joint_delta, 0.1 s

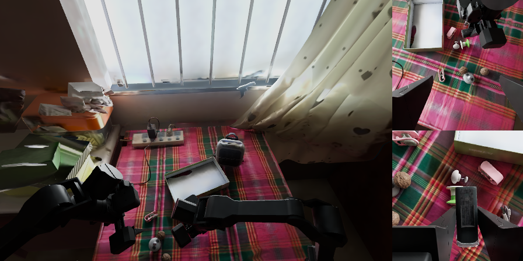R joints 11 109 82 -46 14 40, 159 8 74, 32 20 -93, 52 -85 0, 22. L joints 11 60 71 -71 8 19, 132 180 232, 20 -48 -85, -95 -32 -4, 86. Camera -127 21 830, 70 -4 -71, -6 -100 0

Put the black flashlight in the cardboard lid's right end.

R412523551471499497493
